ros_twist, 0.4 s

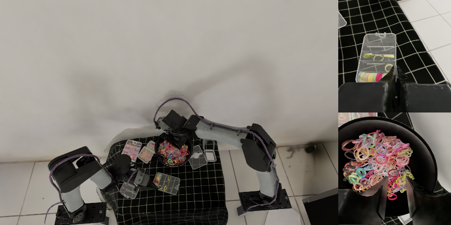R 275 -34 68, 24 33 -91, 83 -55 2, 33. L 81 74 26, -34 -91 -24, -94 35 1, 1. Camera -137 14 993, 54 -2 -84, -7 -100 -2

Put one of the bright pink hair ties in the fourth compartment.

right_twist: {linear: {x: 0.000, y: 0.002, z: 0.000}, angular: {x: 0.01, y: -0.01, z: 0.00}}
right_gripper: {position: 0.033}
left_twist: {linear: {x: 0.000, y: 0.000, z: 0.000}, angular: {x: 0.00, y: 0.00, z: 0.00}}
left_gripper: {position: 0.000}
